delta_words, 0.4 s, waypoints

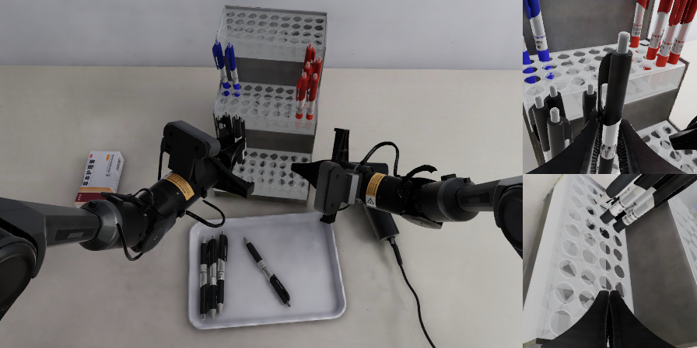R 59 643 408, -78 38 49, 14 -66 74, 0. L -54 565 408, 55 26 79, 82 -3 -56, 13. Camera 718, -1 85 52, 100 2 0

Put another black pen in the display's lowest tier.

R right 1 down 10 near 4 tipnear 2 tipright 1 L left 1 down 14 tipnear 1 tipright 1 close 13
